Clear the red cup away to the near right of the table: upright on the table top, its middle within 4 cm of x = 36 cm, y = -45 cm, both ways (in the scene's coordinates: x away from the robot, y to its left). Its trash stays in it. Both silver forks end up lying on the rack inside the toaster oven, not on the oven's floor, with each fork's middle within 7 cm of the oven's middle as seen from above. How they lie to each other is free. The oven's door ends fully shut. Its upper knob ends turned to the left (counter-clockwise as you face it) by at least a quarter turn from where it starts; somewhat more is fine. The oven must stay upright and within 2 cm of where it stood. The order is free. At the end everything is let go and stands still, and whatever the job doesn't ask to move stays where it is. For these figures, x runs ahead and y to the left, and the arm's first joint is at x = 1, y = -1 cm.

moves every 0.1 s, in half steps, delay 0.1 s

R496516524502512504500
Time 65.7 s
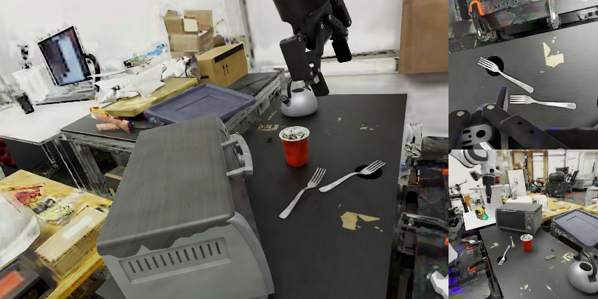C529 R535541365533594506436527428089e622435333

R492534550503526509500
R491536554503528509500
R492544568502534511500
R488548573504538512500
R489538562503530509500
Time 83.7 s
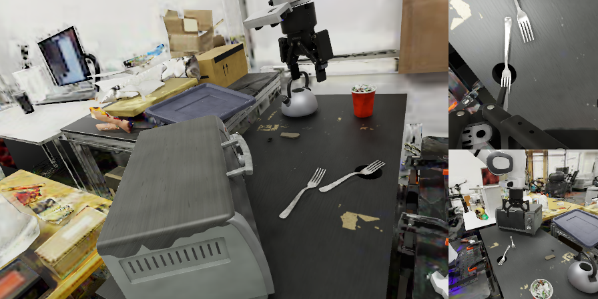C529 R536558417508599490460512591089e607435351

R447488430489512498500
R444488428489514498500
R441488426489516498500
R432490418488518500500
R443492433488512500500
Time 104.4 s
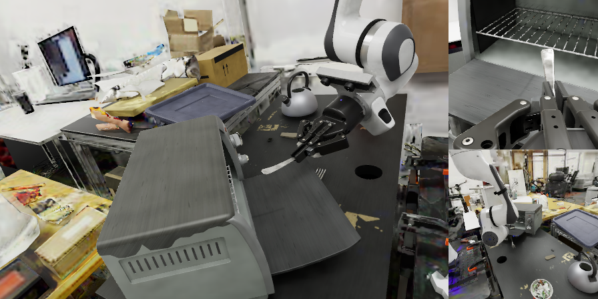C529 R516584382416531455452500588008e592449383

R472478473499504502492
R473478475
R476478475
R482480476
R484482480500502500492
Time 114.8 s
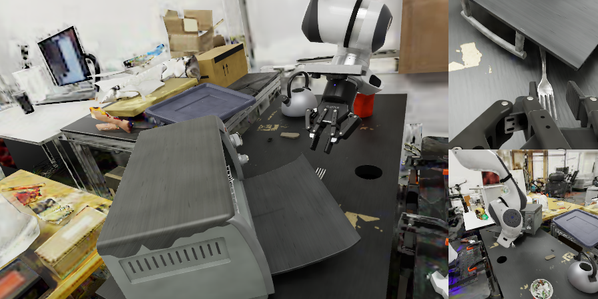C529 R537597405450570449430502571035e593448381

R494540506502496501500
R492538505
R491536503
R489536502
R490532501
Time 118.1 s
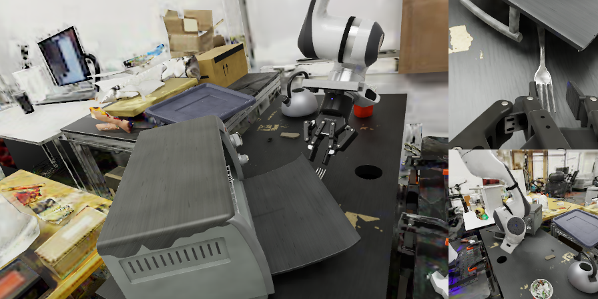C529 R536604406450570449429500570035e589453387

hold
hold
R494514494500500500512
R492528490500500500512
R487536487500500500509
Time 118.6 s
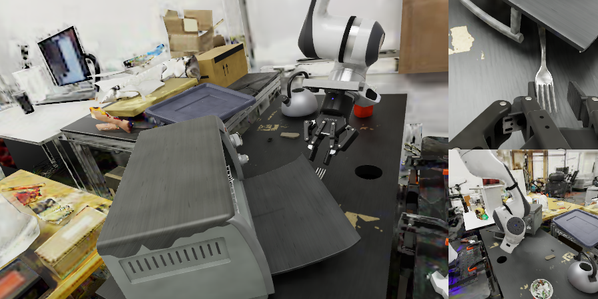C529 R536604405450570449429501571046e589453387

R489540488
R490544494
R491546499
R492546505
R490546508506500499500
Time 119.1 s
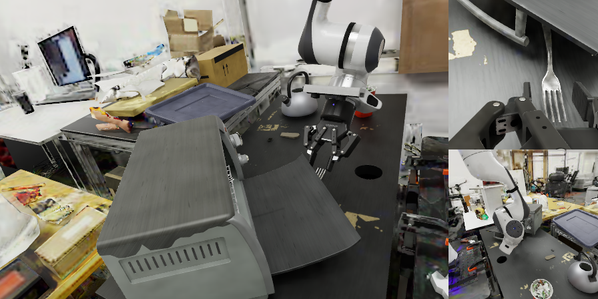C529 R536607402450569448429502571046e588455389

R488546511506500499500
R488548511506498499500
R490542512506498499500
R490538512506498499500
R490532512506498499500
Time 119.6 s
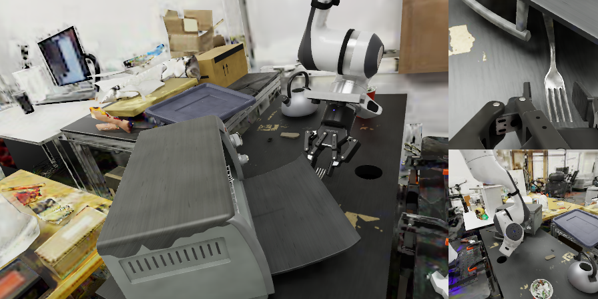C529 R536610402449569448429502571046e586457390

R491528513507498497500
R491526513507498497500
R491526513506498499500
R492524509
R494518506
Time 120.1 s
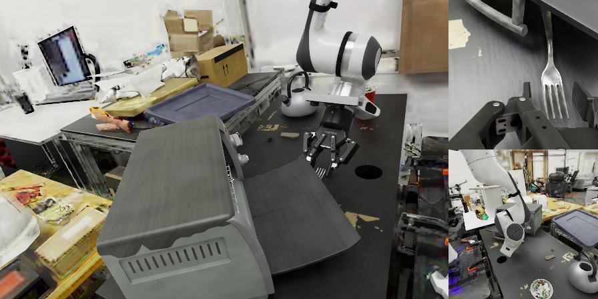C529 R535613403450570449429501570046e586458391

R498512503
R499504502
hold
R500494500
R500494500
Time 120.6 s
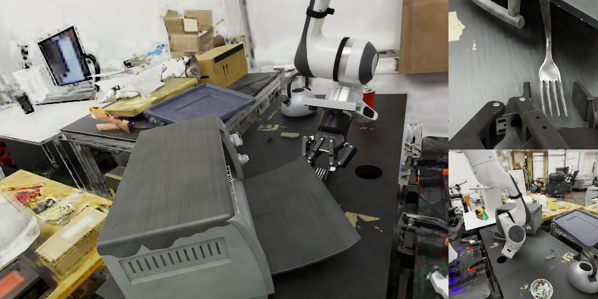C529 R534615404450570449429500570046e584460393

R501494498
R501494498
R501494498
R501494498
R501494498
R501494498
R501496498
R502496497
R502498497
R503498495
R502498497
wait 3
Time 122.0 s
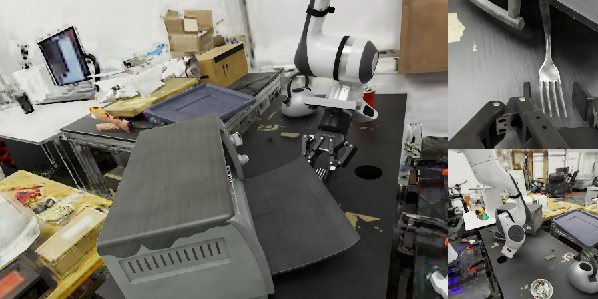C529 R534614403450570449429500570046e585459392

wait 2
R500500500500500500460
R500500500500500500460
R500500500500500500460
R500500500500500500467
R500500500500500500476
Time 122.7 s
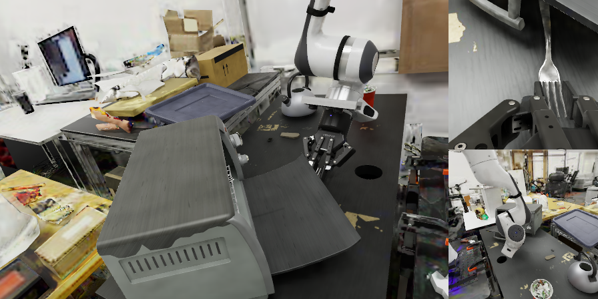C529 R534614403450570449429500570023e585459392

R500500500500500500478
R500500500500500500478
R500500500500500500478
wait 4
R531500503
R561498506
R578498508
R596496510
R606494509
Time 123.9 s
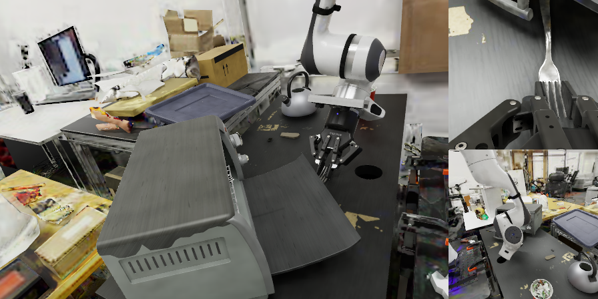C529 R542614405450571451430500572023e587458392

R601492506
R602488504
R600484503
R592480502498494503490
R567436500498496503490
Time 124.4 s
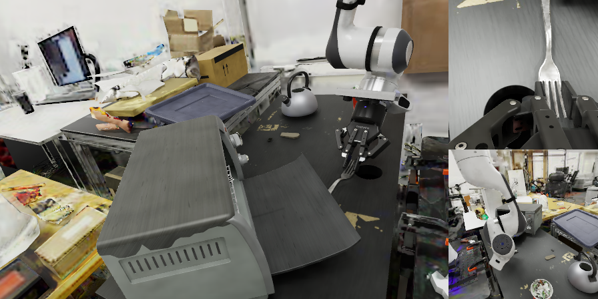C529 R559614407450572451430500572023e594455391

R544392498498496503490
R524352496498496503490
R512326496
R508316491
R509316487
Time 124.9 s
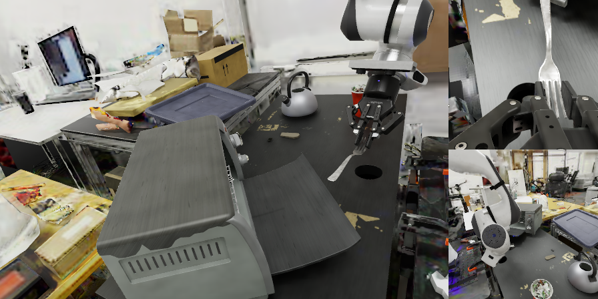C529 R564593408449571451430499571023e603445379

R481346466498504499490
R454378449497510498490
R437434436498512496490
R428478430496512495490
R423510439498514496490
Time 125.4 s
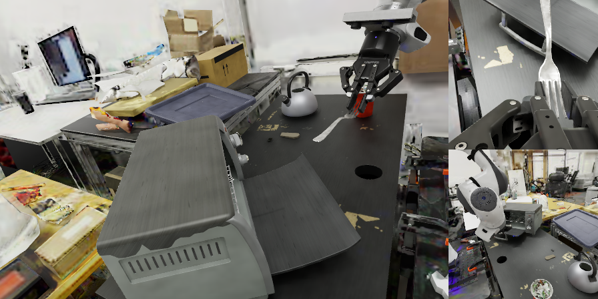C529 R554571401446570453434498575023e613436358

R445520460498512496490
R446526465498512496490
R441526469499514497490
R429528466499516497490
R442526472500512496490
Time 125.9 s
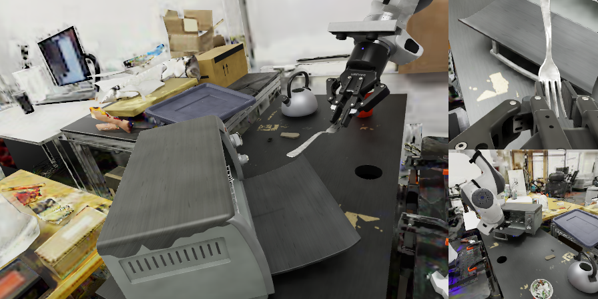C529 R542574392441569457440499580023e612435354

R440528468500512496490
R434530469499514497490
R429532466499514497490
R442530472499510497490
R447530475500508496490
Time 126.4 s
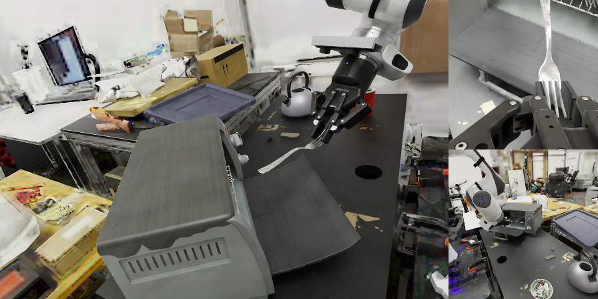C529 R530578384438569462448500585023e608436353

R451528483501506498490
R454526487501506498490
R458524492
R459520497501504498490
R461518501
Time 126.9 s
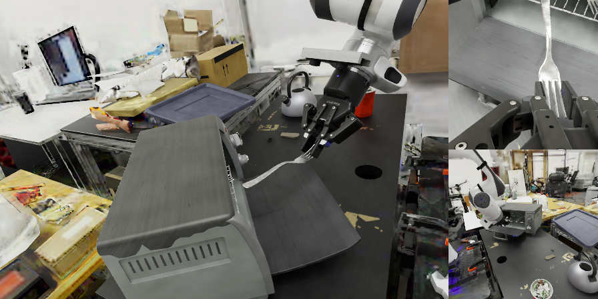C529 R524580379437569465452501588023e604436354

R465518503
R466518504503502499490
R467518503
R466516502
R470516502
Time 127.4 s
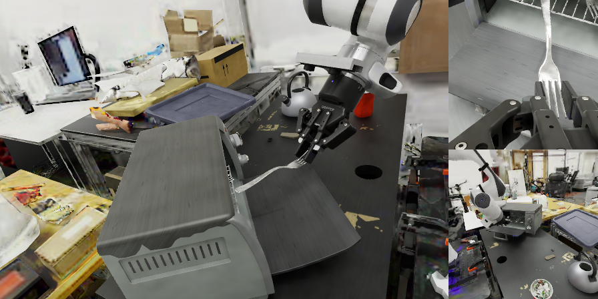C529 R521582377436569466454501589023e602437354

R474514507
R479512510
R481512511
R482510512
R484510511
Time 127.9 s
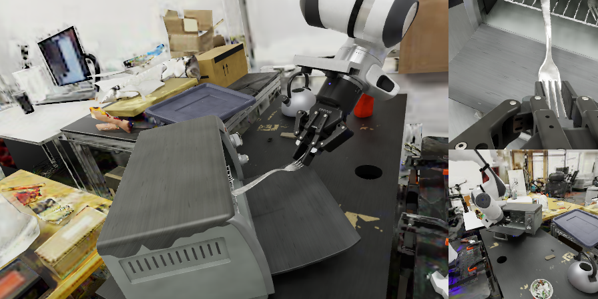C529 R520582377436569466454501589023e601437355

R485510509
R490508505
R493506503
hold
hold
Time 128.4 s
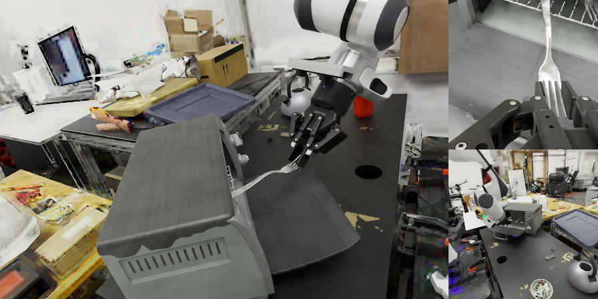C529 R518584378437570466454501589023e599438357

hold
R503496499
R503496499
R503496499
R503496499
R503496499
R503496499
R503496499
R503496499
R503496499
R504498498
R504498498
R504500498
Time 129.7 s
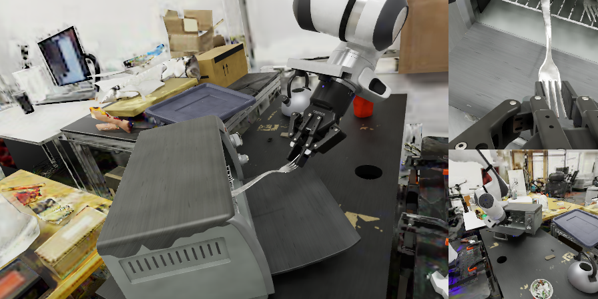C529 R517583379437570467454500589023e599438357

hold
hold
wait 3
R469502492
R441504484
R415508476
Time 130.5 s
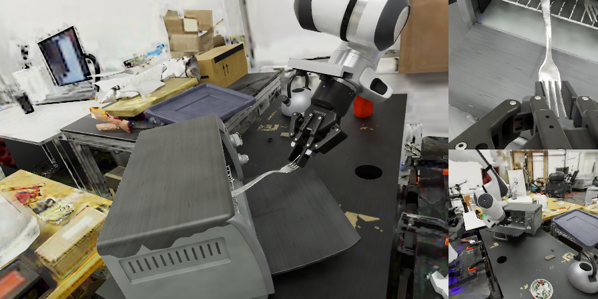C529 R516583378436569467454500589023e598438357

R422512481
R415520481
R410526485
R399528483
R416528486
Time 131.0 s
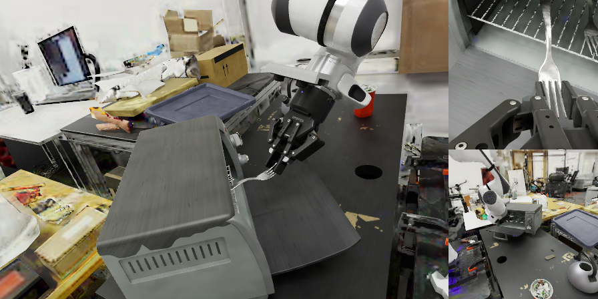C529 R502582373436569467453498588023e593439357

R414530485
R418530487
R419528489
R425528487
R441526493
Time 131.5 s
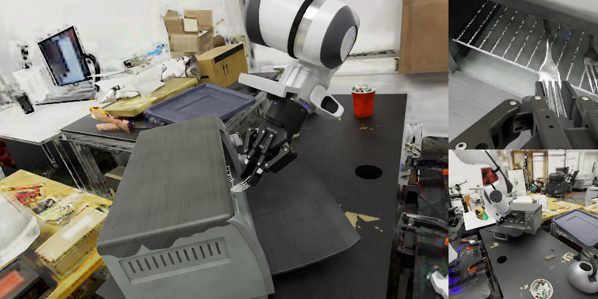C529 R490584369436569467453499588023e585443360

R451528495
R457528496
R460528496
R463526495
R466526494
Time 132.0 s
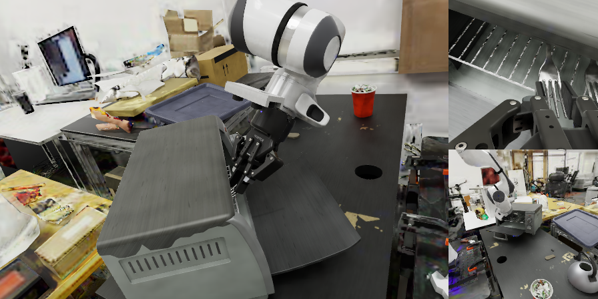C529 R485586367436569466453499588023e581445361

R466524494
R467524496
R469524497
R475522498
R480520501
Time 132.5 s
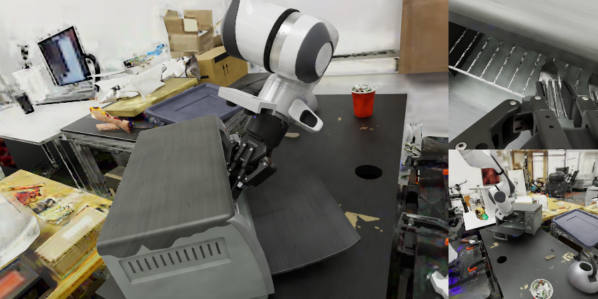C529 R482587366436569466453500588023e578447362

R482518503
R484516502
R484514502
R487514501
R490512501
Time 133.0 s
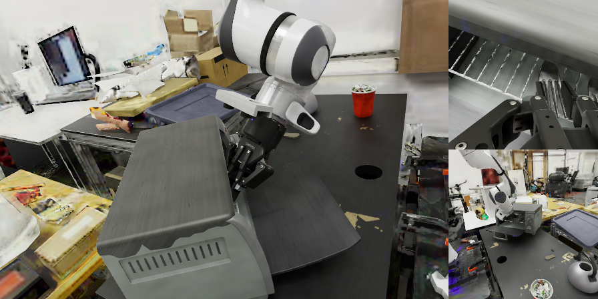C529 R480588366436570467454500589023e577448362

R494508501
hold
hold
hold
R504500500
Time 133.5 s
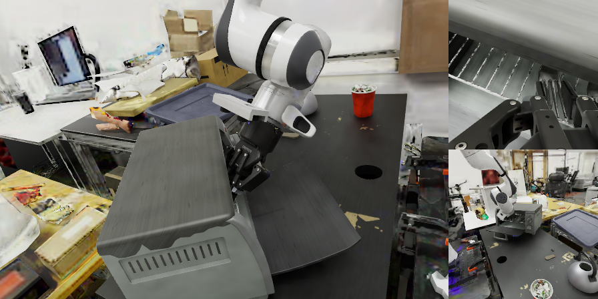C529 R479590367437570467454500589023e576449363

R504500500
R504500500
R504500500
R504500500
R504500500
R504500500
R503498499
R503498499
R503498499
R504498498
R504498498
R504498498
R504498498
R504498498500500500514
R504498498500500500512
R504498498500500500512
hold
R498496503
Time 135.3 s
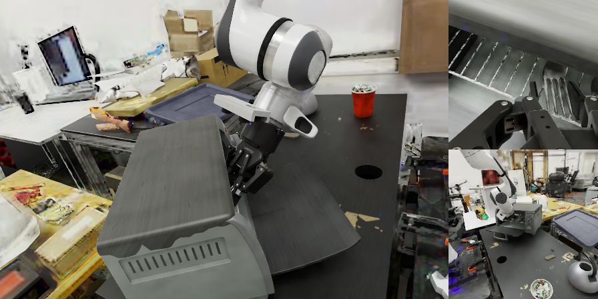C529 R480590366437570466454501589035e576449363

R495494504
R495494504
R495496504
R496498502
R498500503
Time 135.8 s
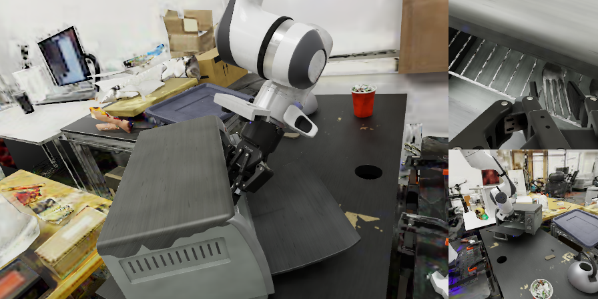C529 R480589366437570467454500589035e576448363

hold
R523488512
R547474523
R559466526
R575460527496502502500
R586458525492504505500
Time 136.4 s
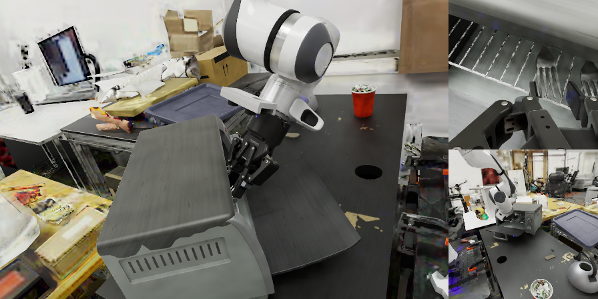C529 R485587371436571470456499590035e581445362

R593458522490504505500
R579464532482514510500
R561470542474524514500
R547476549469534515500
R535480556465540518500
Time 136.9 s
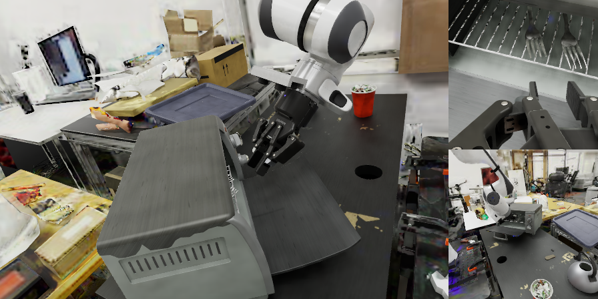C529 R498582379429565473468505595035e590441361

R528482556465542518500
R525482557464542519500
R521482556464542519500
R520482558462544518500
R511486560462544518500
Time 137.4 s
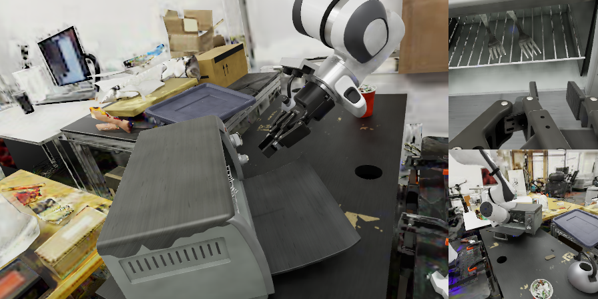C529 R504579392416552484494520598035e593441364

R504490560462544518500
R492496561462542518500
R483502560462542518500
R477506561462542518500
R472510565464542519500
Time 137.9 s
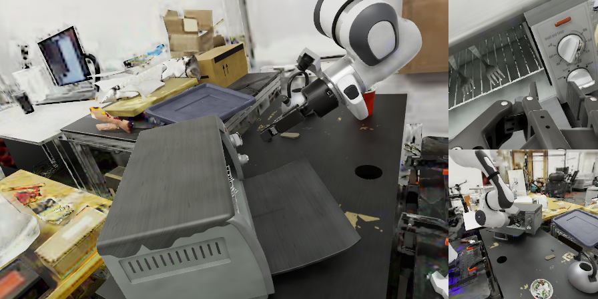C529 R504577404409542500518539590035e593442368

R459516557470532517500
R450520544475522513500
R448524533482514510500
R454522520486508507500
R454520508490504505500
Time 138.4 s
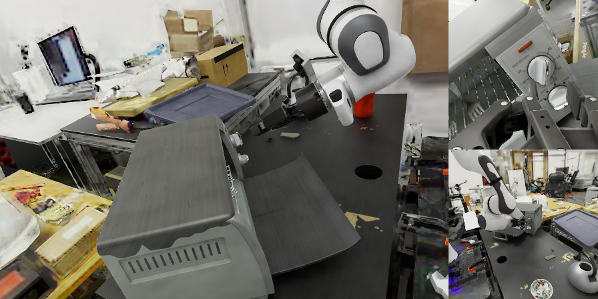C529 R499578412408537511529550582035e590445372

R458518502490502505500
R461516498491500503500
R462516497491498503500
R463518498492498502500
R463518498493498503500
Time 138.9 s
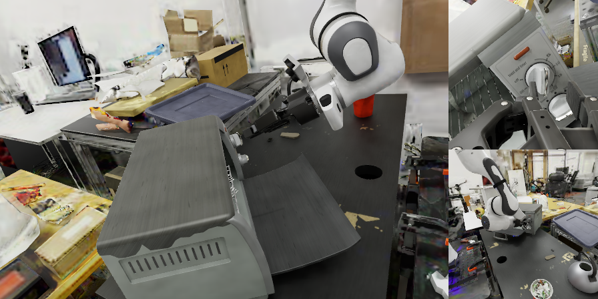C529 R495580413407536511530551581035e587447374

R465518499493498503500
R471518498493498500500
R476516496493500500500
R482514495493500500500
R484512495493500500500
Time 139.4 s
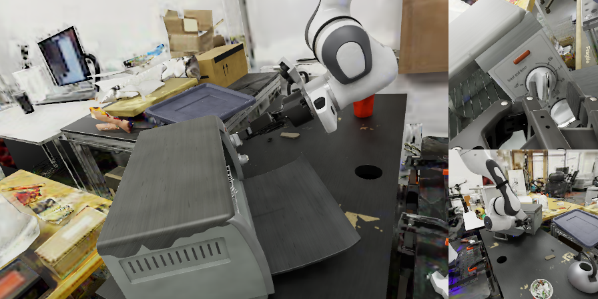C529 R492581413407535511529552580035e585448376

R484512495494498501500
R484512495494498501500
R486512496
R491508496
R494504498
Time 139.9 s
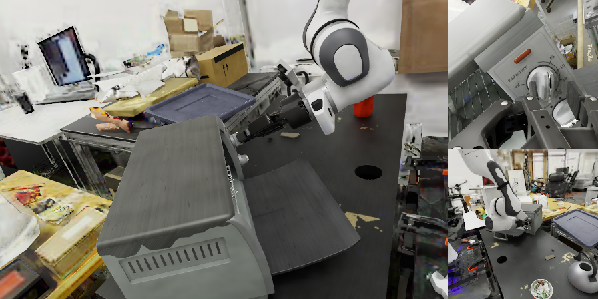C529 R491582413407535511529553579035e584449376

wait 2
R501496498
R502496497
R502496497
R502496497
R502496497
R502496497
R502496497
R503496499
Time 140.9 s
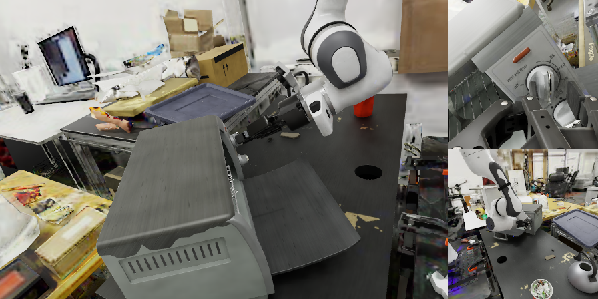C529 R490583413407535510529554579035e583450377

R503496499
R503496499
R502496501
R504498500
R504498500
R504498500
R504498500500500500466
R504498500500500500466
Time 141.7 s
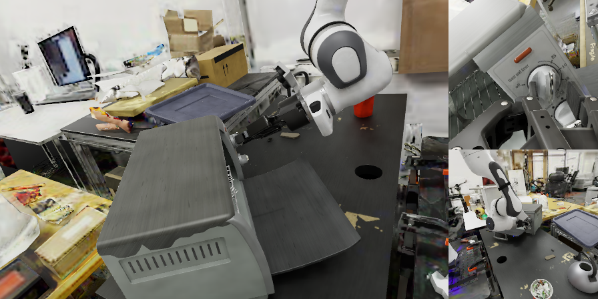C529 R490582412407535510528554579032e583450377

R503498502500502500468
R503500502500502500478
R502500504500502500487
R502500504500502500489
R502500504500502500489
